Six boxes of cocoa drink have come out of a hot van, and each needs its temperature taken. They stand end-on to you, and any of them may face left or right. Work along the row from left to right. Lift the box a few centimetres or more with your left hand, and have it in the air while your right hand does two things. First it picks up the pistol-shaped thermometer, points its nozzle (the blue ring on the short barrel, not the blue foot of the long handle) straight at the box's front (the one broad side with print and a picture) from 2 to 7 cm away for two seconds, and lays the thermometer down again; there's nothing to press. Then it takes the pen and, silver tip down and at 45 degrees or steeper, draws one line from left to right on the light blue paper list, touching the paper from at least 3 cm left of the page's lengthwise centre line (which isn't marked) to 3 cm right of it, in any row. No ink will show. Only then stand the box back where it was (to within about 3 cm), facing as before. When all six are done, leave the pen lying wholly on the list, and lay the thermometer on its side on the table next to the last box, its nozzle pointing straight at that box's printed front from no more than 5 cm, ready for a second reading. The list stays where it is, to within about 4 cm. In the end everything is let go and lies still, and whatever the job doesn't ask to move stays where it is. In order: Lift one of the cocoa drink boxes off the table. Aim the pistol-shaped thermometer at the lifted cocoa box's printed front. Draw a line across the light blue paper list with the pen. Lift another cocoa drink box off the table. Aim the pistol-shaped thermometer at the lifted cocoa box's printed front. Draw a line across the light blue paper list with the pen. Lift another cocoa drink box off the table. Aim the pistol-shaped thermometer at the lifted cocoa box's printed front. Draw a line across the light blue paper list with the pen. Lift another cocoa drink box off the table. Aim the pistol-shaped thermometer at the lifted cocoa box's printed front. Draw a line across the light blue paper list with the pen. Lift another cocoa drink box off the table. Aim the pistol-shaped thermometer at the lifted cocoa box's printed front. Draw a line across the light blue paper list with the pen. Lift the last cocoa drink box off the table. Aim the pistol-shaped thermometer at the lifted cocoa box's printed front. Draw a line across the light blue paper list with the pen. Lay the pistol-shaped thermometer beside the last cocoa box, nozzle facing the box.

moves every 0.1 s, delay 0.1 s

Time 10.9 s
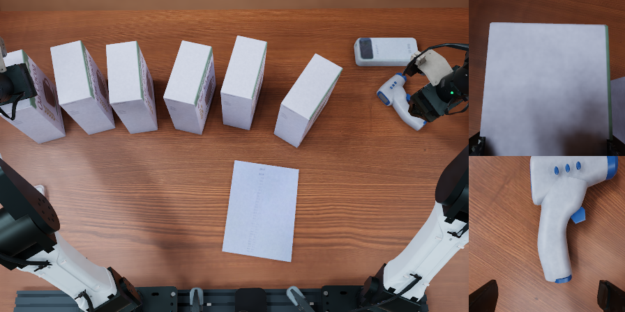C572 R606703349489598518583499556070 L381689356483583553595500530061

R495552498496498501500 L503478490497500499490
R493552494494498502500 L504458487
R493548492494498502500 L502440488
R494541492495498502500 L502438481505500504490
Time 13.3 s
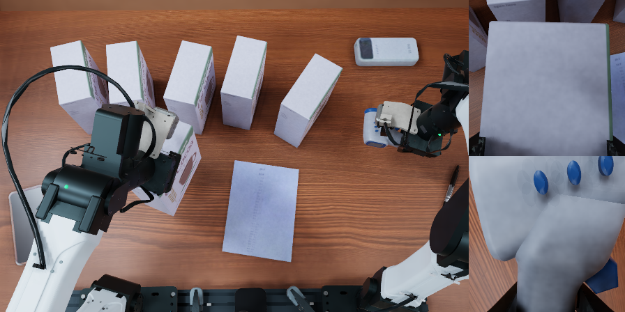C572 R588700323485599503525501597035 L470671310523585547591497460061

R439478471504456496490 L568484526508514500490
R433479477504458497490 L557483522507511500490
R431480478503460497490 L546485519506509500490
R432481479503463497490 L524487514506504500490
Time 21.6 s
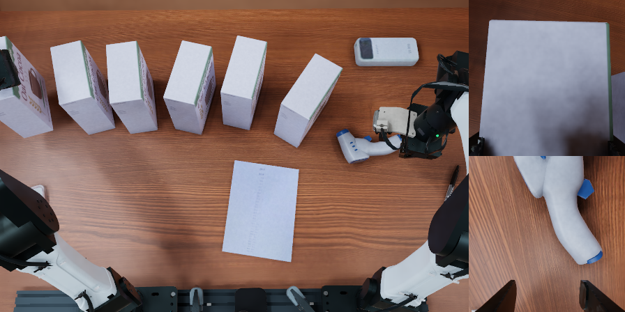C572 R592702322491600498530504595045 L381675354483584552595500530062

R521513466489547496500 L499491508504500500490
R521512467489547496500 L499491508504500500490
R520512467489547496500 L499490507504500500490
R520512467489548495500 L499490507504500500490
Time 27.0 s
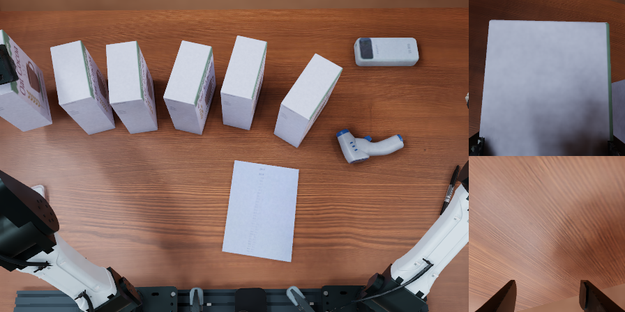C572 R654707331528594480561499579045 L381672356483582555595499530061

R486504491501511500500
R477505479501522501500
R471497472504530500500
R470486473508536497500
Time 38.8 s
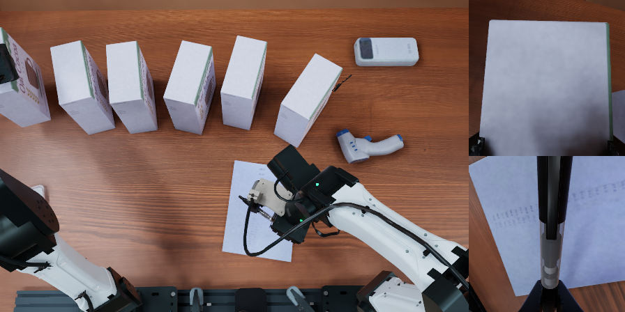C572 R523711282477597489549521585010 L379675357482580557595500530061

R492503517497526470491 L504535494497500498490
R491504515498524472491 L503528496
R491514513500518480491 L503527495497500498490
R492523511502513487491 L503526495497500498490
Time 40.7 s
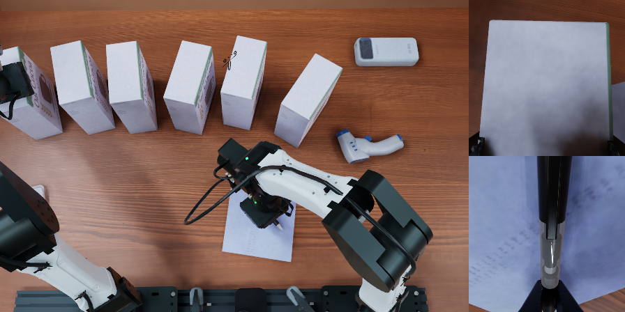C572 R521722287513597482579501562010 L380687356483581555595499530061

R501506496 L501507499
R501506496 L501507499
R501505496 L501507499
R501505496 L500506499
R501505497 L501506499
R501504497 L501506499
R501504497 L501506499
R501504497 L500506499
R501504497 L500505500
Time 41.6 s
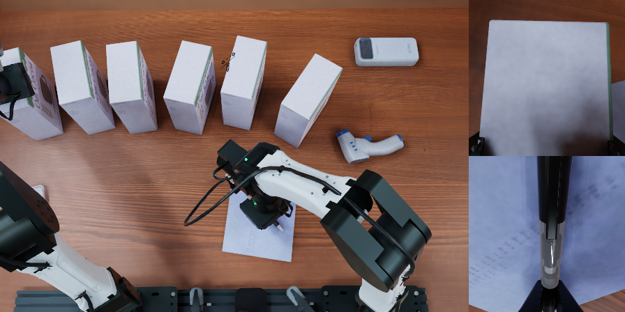C572 R521722287514597482579500562010 L380688356483582555595499530061

R501504497 L500505500
R501503497 L501505500
R501503497 L500505500
R500503498 L500505499
R500504498 L500505499
R500504498 L501505500
R500503498 L501505500
R501503498 L500505500
R500503498500499499536 L500502500
R500504498500499499536 L500500500500500500490
R500504498500499499523 L500500501500500500534
R500503498 L500500500500500500534
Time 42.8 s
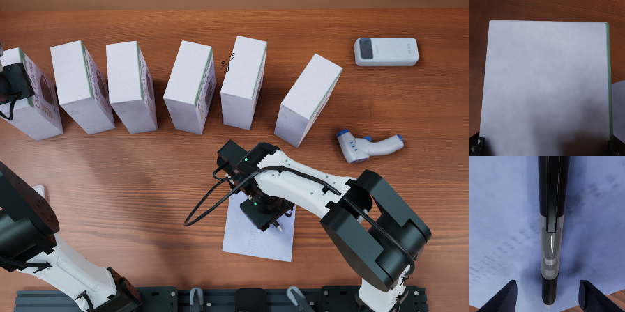C572 R521722287514597482579500562044 L380688356483582555595499530064

R501485498 L500500500500500500526
R500467498
R498452502502501501525 L501487496
R491442511507502506525 L502473493
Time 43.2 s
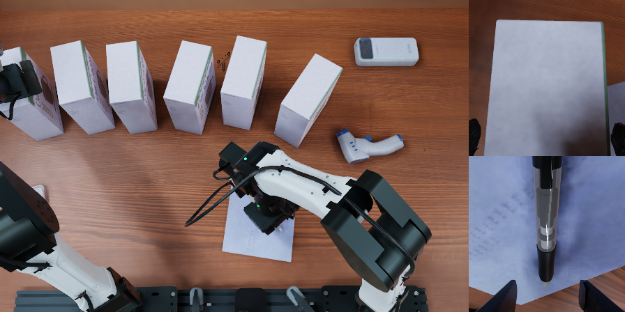C572 R524719284520595476578499562051 L380688356483582555595499530094

R500453516511511506512 L503456492
R511470518512520503500 L503440494504500502500
R526483519511530500500 L511446498504501502500
R537490518511537497500 L519460502503501502500
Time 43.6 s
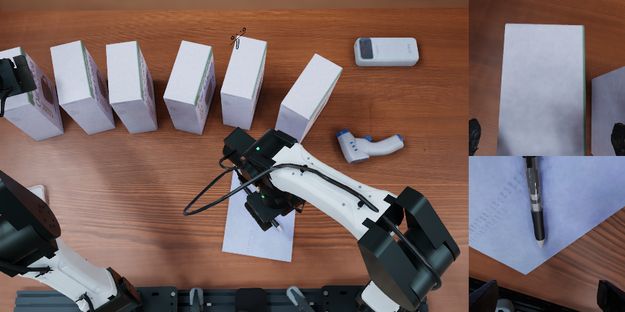C572 R525706287514597482585497552069 L382677353484583554595499530094

R542493516511540497500 L535490507498501500500
R542494517512541496500 L550512512494501498500
R541494518512541496500 L558524512491499498500
R542495518512541496500 L559532508488498498500
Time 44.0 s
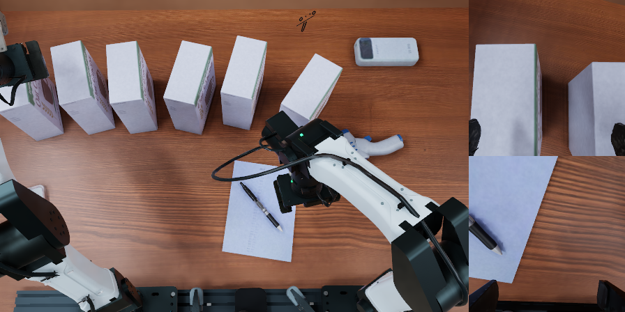C572 R539705292512598485599490513069 L395672357486582555597499526094

R542495520512541496500 L547532502488496499500
R543494522512542496500 L534534499488495499500
R543494525513542495500 L515530495490494500500
R543494527512541495500 L503526494491495500500
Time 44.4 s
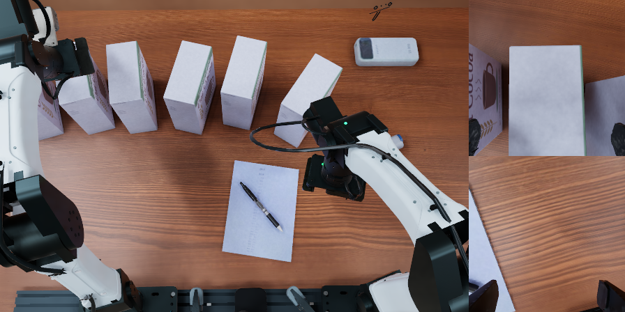C572 R553704298510599491594487469069 L413676360489586550597499524094

R543494529512541495500 L497518495494496500500
R543493533512541495500 L497510498496497500500
R542492538513541495500 L497504499498498501500
R542492542513542495500 L496497501500499501500
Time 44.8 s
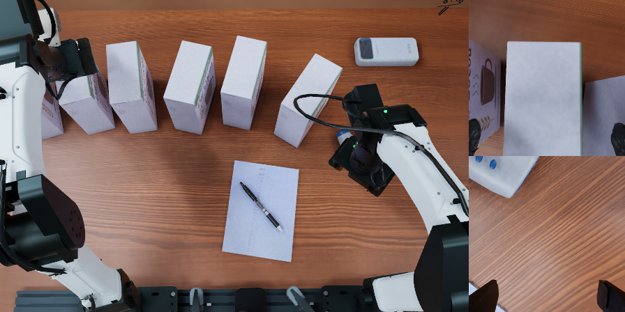C572 R567704306512599496571488431069 L413677360487586549596499527094

R543493542512542495500 L496491502502499501500
R543493542512542495500 L496485503504499501500
R537493536511536495500 L497485503504499501500
R531492530510530495500 L498486503503499502500
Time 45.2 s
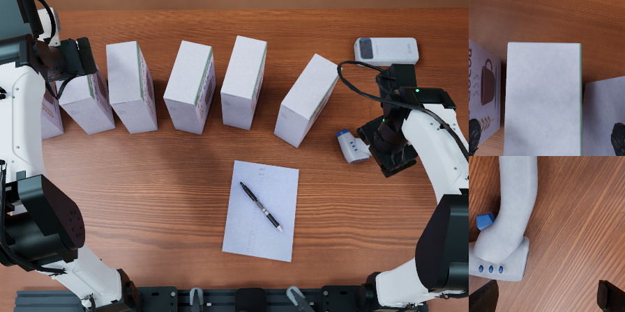C572 R579704317516599500536494407069 L413676360487586549596499527094

R520492521507519496500 L498488503503499502500
R512493515505511497500 L497490502
R507494511504506498500 L497491501
R506494509503504498500 L498492501
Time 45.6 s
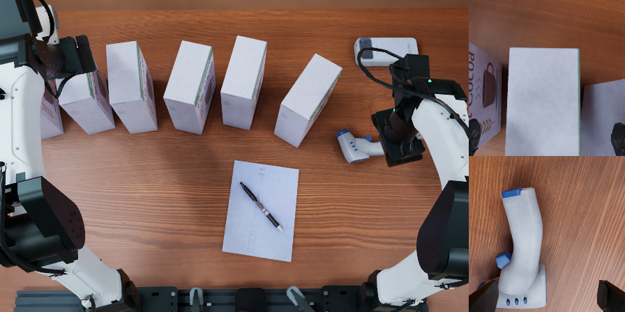C572 R584703321518598501517497402069 L413675360487585551596499527094

R506494509503503498500 L498492501
R506494509503502498500 L498493501
R506495509503502498500 L498493501
R506495509503501498500 L498493501
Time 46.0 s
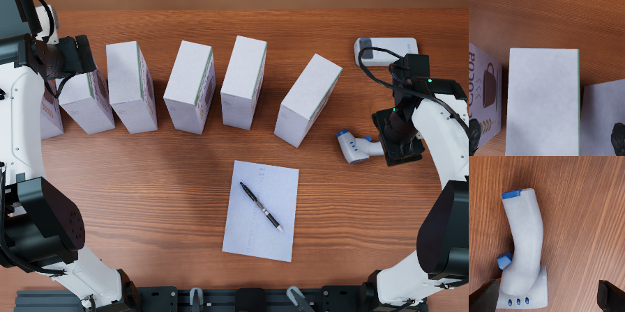C572 R584703321518598501516498401069 L413675360487585551596499527094

R506495508503501498500 L498493501
R506495508503501498500 L498493501
R506495508503501498500 L498493501
R506495508503501498500 L498494501
R506495508503501498500 L498496500
R505495507502501498500
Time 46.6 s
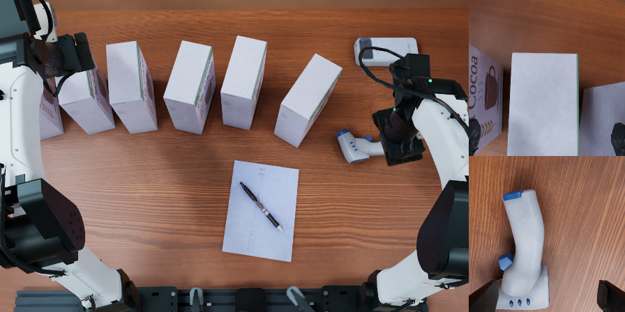C572 R584703322518598501515499401069 L413673361486584552596499527094

R503496506
R502498503
hold
hold
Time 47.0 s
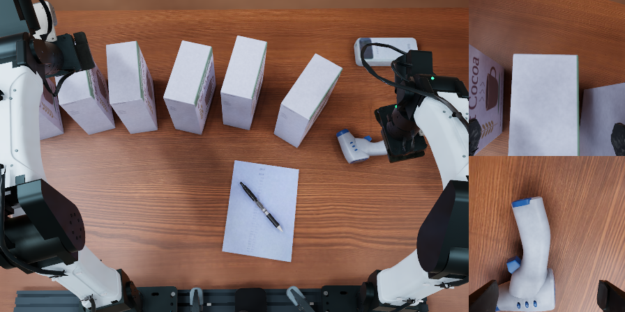C572 R585702323520598503515500401069 L412673361486584552596499527094

hold
L500521499499500499500
L499541498498500499500
L500555494496500499500
L501561489493500498500
L501552490495500498500
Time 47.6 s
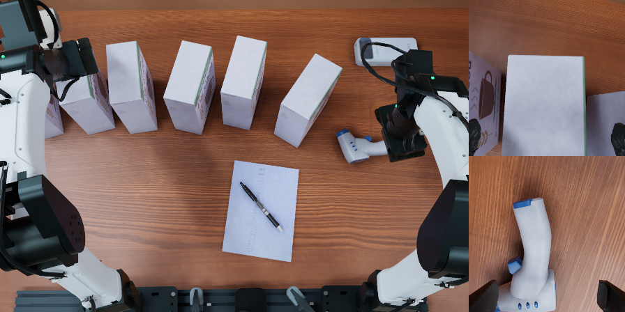C572 R586702324520598503515500401069 L412680362485582555596499527094

L501545491496500499500
L501535491495500498460
L501526491495500498460
L500520493496500499460
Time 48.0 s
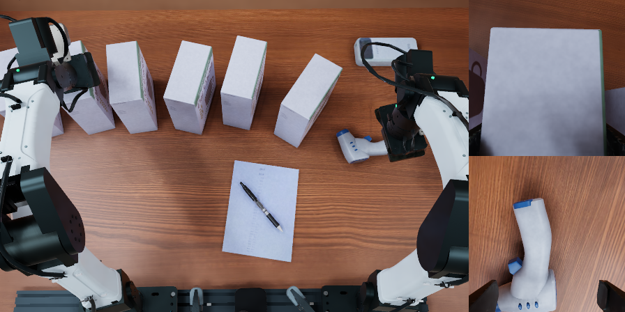C572 R586702324520598503515500401069 L412688361485582555596499528068

L501520492495500498460
L501520492495500498460
L501520493495500498460
R501513503 L501520493496500498460
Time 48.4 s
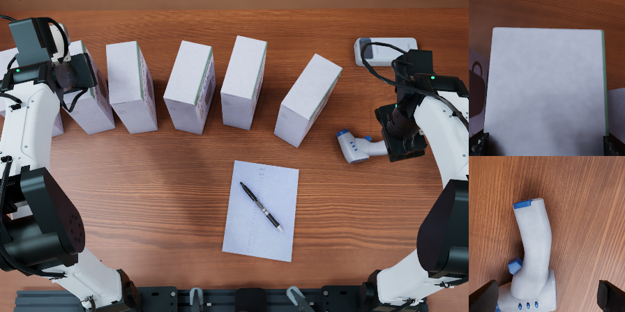C572 R586702324520598503515500401069 L412688361485582555596499528061

R502526506500498500500 L501520493496500498490
R503541504 L501502490495500498490
R503551495495497500500 L502485488495500498490
R502551489493497501500 L502463487497500499490
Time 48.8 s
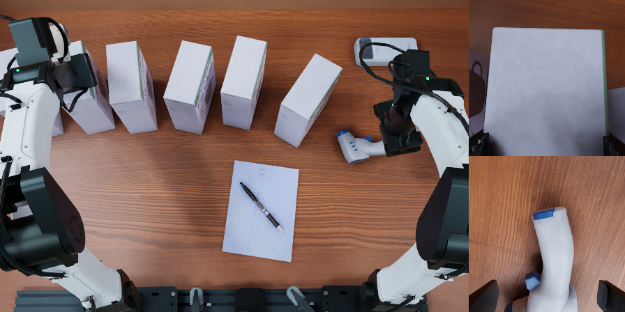C572 R587709329520598508514505401069 L412688360485584553596499528061

R501546487493497501500 L502445490
R500540487494497501500 L504441484506500501490
R499538486494497501500 L506444475509500502490
R499528485494497501460 L512461453507500502490
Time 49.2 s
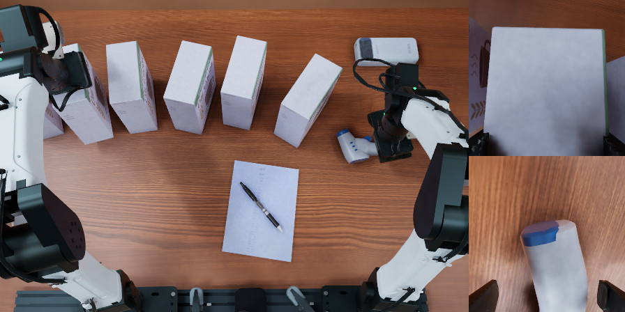C572 R588722329520598505514503401069 L414677353487587548596499528061

R498517485495497501460 L517482437503500501490
R497511489497497501460 L520499427
R497511488496497501463 L521503426
R497510488496497501464 L523502431499501499490
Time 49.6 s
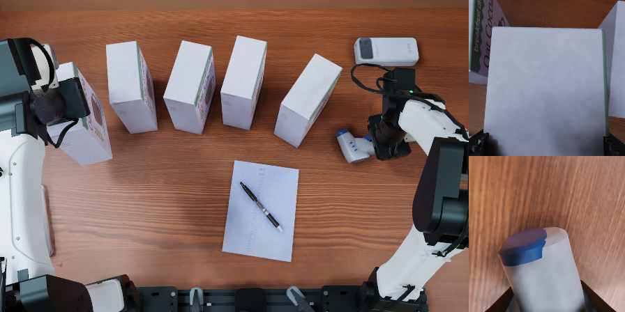C572 R588725329521598504514501401037 L420668332485584552596499528061

R497511488496497501464 L524500436500502499490
R496493489496497501490 L537502457500507499490
R496476490497497501490 L551507474499513499490
R493455493499495501490 L565511493498518499490
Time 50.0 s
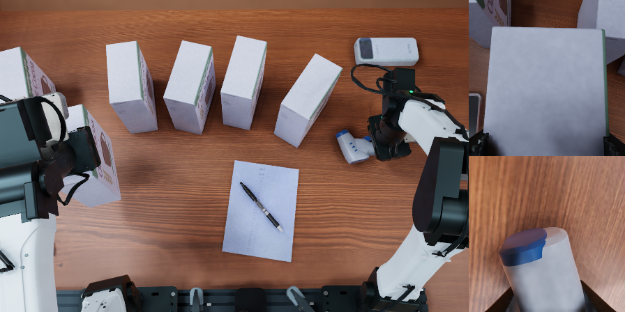C572 R588724327520598501514498401037 L429664312487583554597500523061

R491435505505494501490 L571515501496520499490
R476431504509486502490 L573515506496520500490
R462439496508479503490 L572516507497520500490
R445455479503471505490 L572514510497520501490
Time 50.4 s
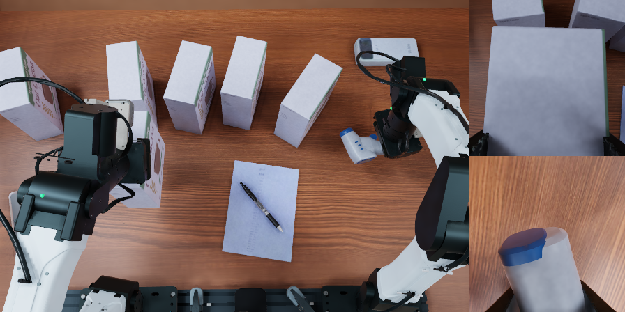C572 R586709324520598499519495402037 L456666311504583555600499495061

R438465472501468507490 L572512511498520501490
R436470466499467508490 L574508512499520501490
R437475460497467508490 L576502514501520500490
R447481465496472507490 L577500514502521500490
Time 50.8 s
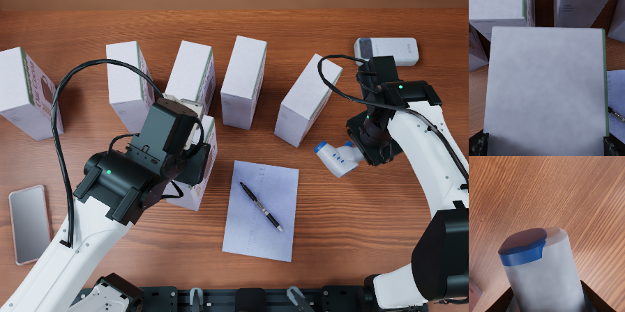C572 R567696317516599505548496412037 L481670313517585550595499469061

R457486469497477507490 L577502513501522500490
R474492479498485505490 L564503511501519500490
R485495486500491505490 L554504508501517500490
R493497489500494504490 L533502505501512500490
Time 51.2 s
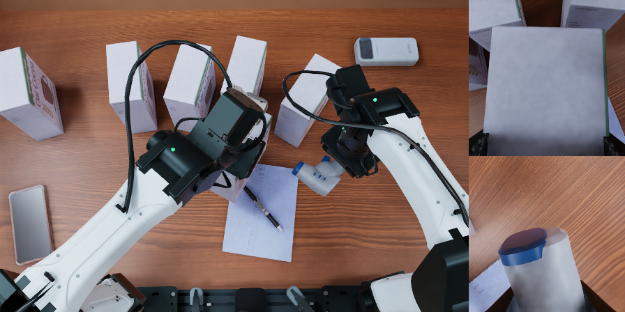C572 R556692311511599504564496424037 L504670316527585546587499450061

R494498490500495503490 L520501504501508500490
R494498490499495503490 L510500503500505500490
R494498490499496503490 L509501503500504500490
R494498490499496503490 L509502503500504500490
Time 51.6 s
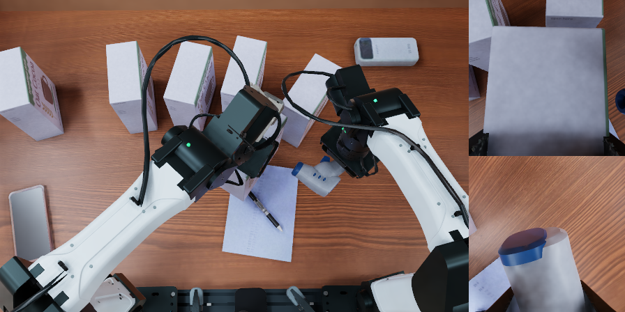C572 R556692310511599504565496424037 L509670317530584545584499446061

R494498491500496503490 L508503502500503501490
R494498491500496503490 L508503502500503501490
R494498491500496503490 L508503502500503500490
R494498491500496503490 L507503503500503500490
R494498491500496503490 L507504503500503501490
R495499492499496503490 L507504503500503500490
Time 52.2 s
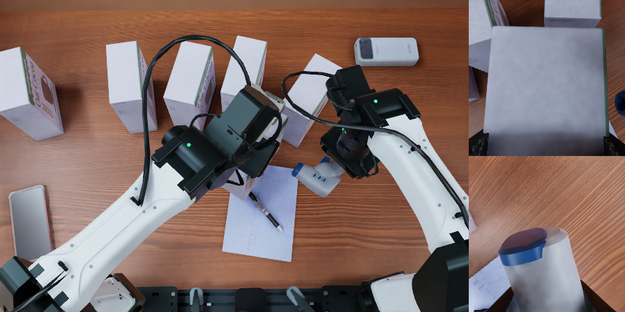C572 R555692310510599505566497425037 L509669317530584545584499445061

R497501494499497502490 L507503503500503500490
R498502496 L507504503499503501490
R499502496 L507504503500503500490
R499501497 L507503503500503500490
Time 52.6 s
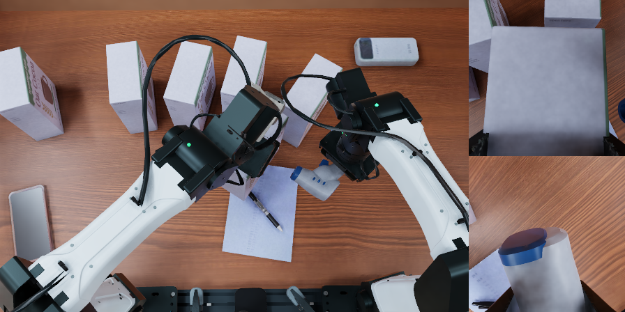C572 R554692309508600505568498426037 L509669317530584545584499445061

R499500498 L507504502500503500490
R499500498 L507504502500503500490
R499500498 L507504502500503500490
R499501498 L507504502500503501490
R499500498 L507503502500503500490
R499500498 L506504502499503500490
R500500498 L506503502
R500501498 L506503502
L505502503
R500500498 L505502503
R500500498 L505502503
L505502503
L505501503
L505501503
L505501503
L505501503
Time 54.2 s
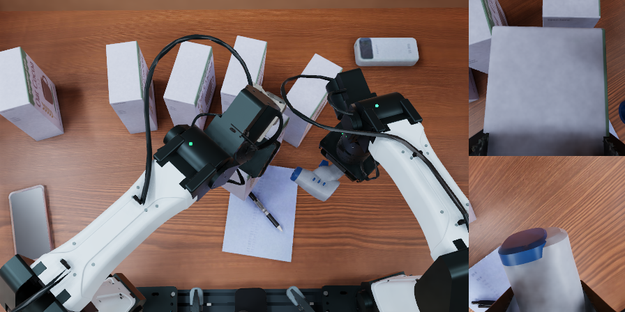C572 R554692308508600505568498427037 L510670317530584544583499445061

L505501503
L504502502
L503501501
hold
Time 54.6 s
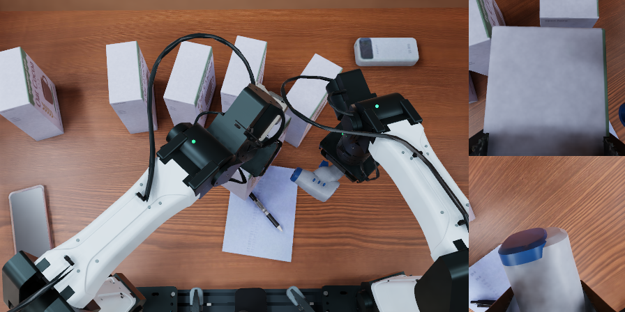C572 R554692308508600504568498427037 L510671317531585543583499444061

hold
hold
hold
hold
hold
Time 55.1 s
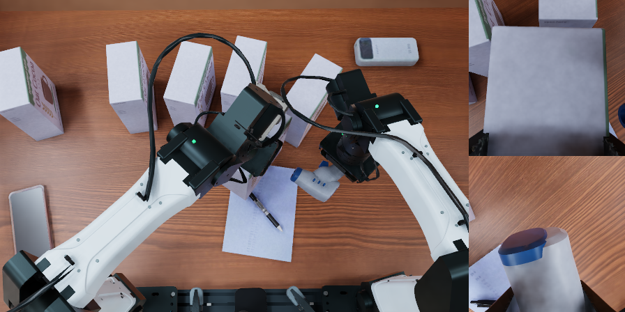C572 R554692308508600504568498427037 L511670318531585544582499443061

hold
hold
hold
hold
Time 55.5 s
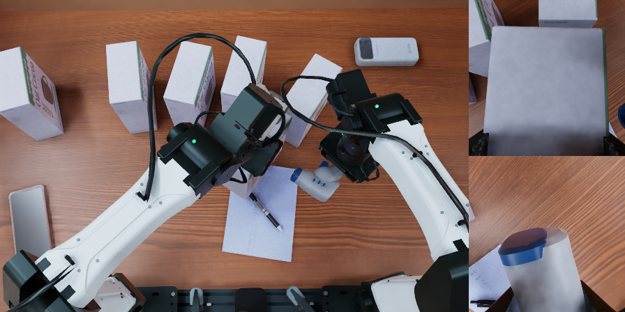C572 R554692308508600504568498427037 L511670318531584544582499443061

hold
hold
hold
hold
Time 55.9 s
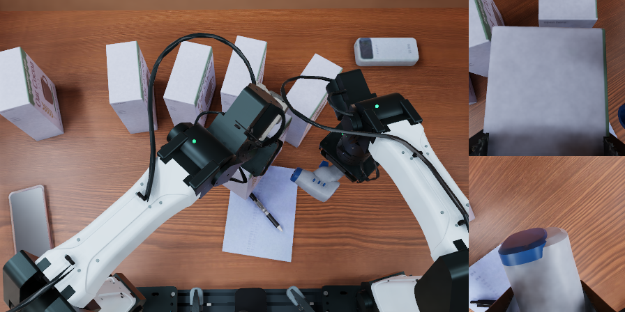C572 R554692308508600504568498427037 L511671318531584544582499443061

hold
hold
hold
hold
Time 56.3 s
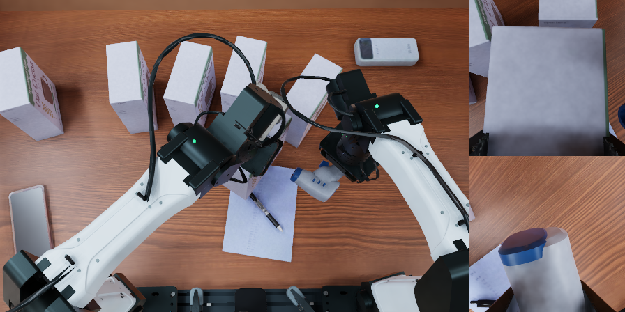C572 R554692308508600504568498427037 L511671318531584544582499443061

hold
hold
hold
hold
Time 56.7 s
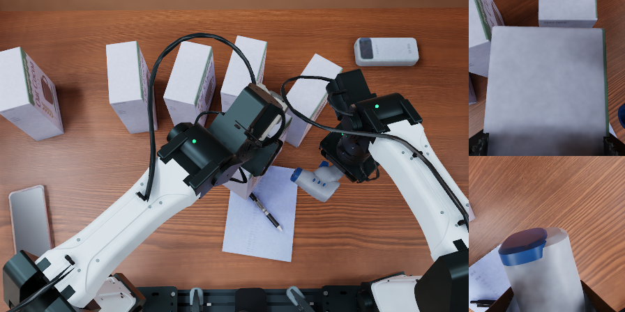C572 R554692308508600504568498427037 L511670318531584544582499443061

hold
R503504497501492500490 L484498499500495500490
R506508495501484500490 L467497498500490500490
R510512492502473500490 L445496495500484500490
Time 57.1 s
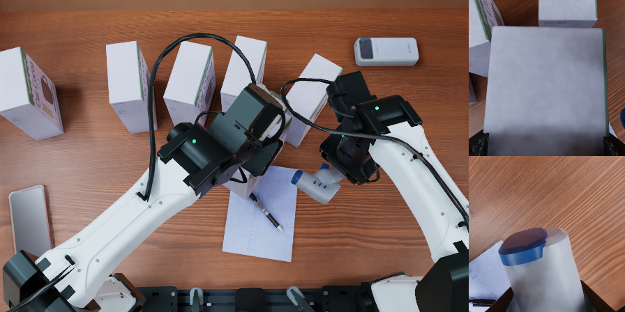C572 R555693307508600504571497429037 L510670318531584544583499444061

R511514493503465500490 L425495492500477500490
R515516491503460499490 L416495490500474501490
R515516491503457499490 L416497491500473501490
R515517491503456499490 L416501491500473502490
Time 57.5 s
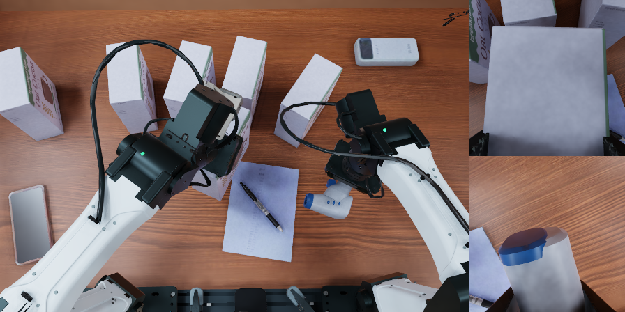C572 R558698303505599509590499456037 L490666317523583550592498461061

R514516491503455500490 L417503490499473502490
R514516491503454500490 L418504488498474502490
R513517491503454500490 L420504487498474502490
R510525493502457500490 L422504486498476501490
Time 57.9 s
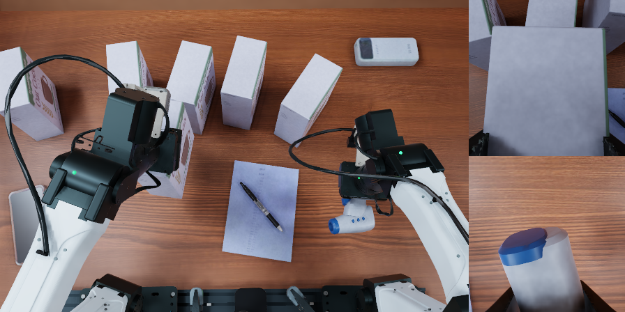C572 R564703299501599514600500496037 L463664316507583556599498490061

R508532495501460501490 L425505485498478501490
R504540499499471501490 L429506488497480501490
R501544502497482502490 L435508491496483500490
R498543499495491502490 L450511508496488500490
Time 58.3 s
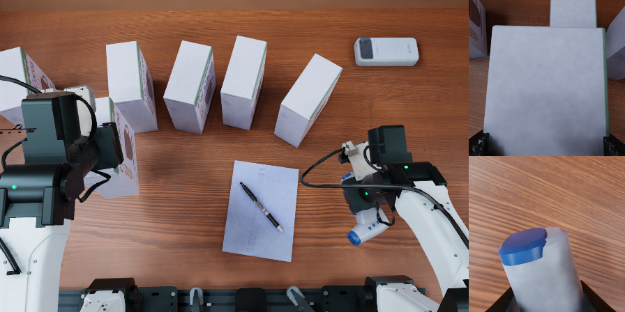C572 R566713299495598517595499531037 L435662314490582557598499519061

R499539494495496502490 L461512527497493499490
R499525494496498502529 L473511548
R500514496497500502529 L477509557
R500507499498500502523 L480509562
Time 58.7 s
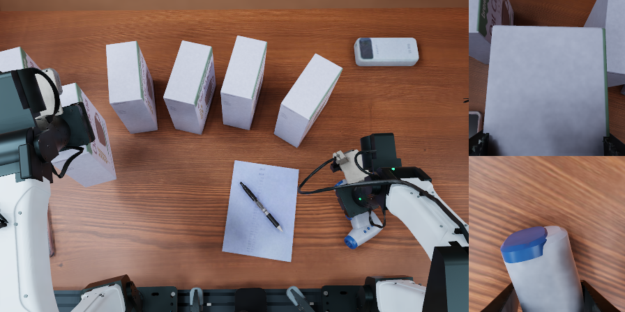C572 R566723298493599514593501537052 L422665326485583553596500528061

R500506499 L479510564
R501489500 L477510564
R501472502499501500500 L477509563501500499490
R500453510 L479507551
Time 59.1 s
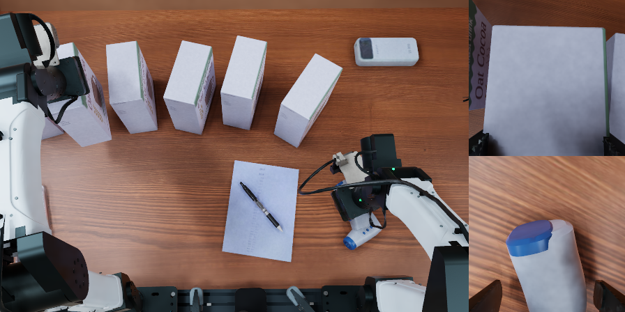C572 R566723295493599509593503537064 L416669350486584553596499527061

R499440524509501500500 L483505540
R489451520506499498480 L488502520
R480465511502497496480 L493500506
R462484499496494494491 L495499496
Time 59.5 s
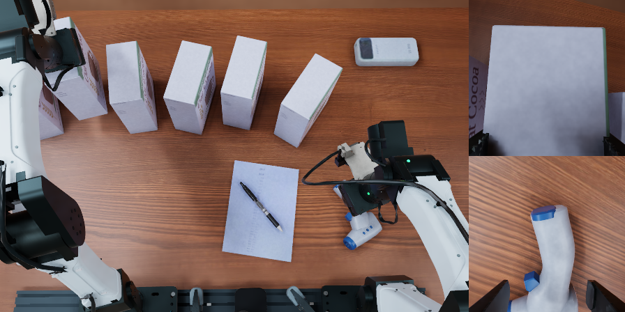C572 R563707296493599510592502540050 L412671363486583554596499526061

R451495494492494492500 L496499495
R442502490489494490500 L496499494
R440505488488496489500 L497499493
R439505489490497489500 L497499492499498500490
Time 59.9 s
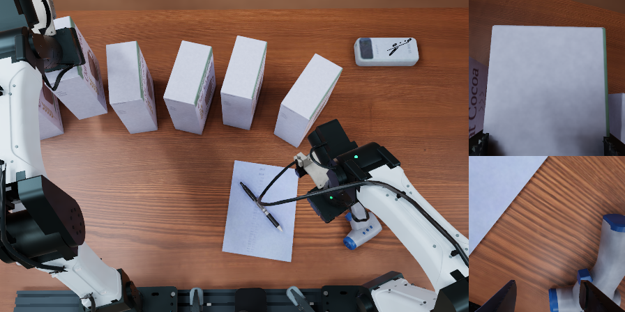C572 R546705290501600497583501556045 L412671364486583554597499526061

R438505489490497490500 L497499491
R447505492492499492500 L497499491
R456505495494500494500 L497499491
R472503499497503497500 L497499491
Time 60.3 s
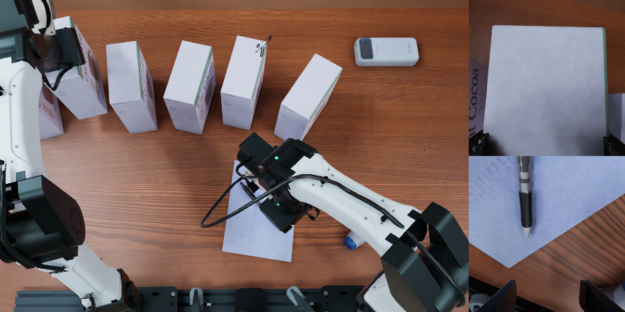C572 R528707285514598485576499565045 L412671364486583554597499526061

R483503503499504499500 L497499491
R491502504500504500500 L498499492
R493502505500503500500 L498499493
R493502505 L498498494
